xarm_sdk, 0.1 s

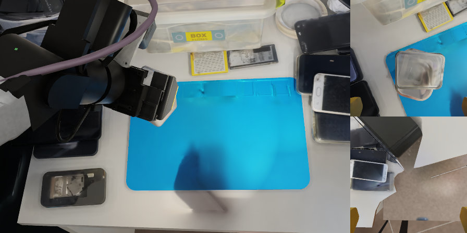R 281 -352 315, 47 1 -88, 1 -100 -1, 94. L 309 154 144, 46 -15 -88, -34 -94 -1, 90. Camera -1 -2 702, 41 15 -90, 6 -99 -13
right.set_servo_cartesian([280.6, -352.4, 315.3, -179.4, -27.8, 0.5])
right.set_gripper_position(850)
left.set_servo_cartesian([308.9, 153.7, 143.7, -179.4, -28.7, -20.0])
left.set_gripper_position(812)

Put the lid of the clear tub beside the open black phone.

left.set_servo_cartesian([310.1, 145.8, 136.4, -179.5, -28.7, -22.1])
left.set_gripper_position(803)
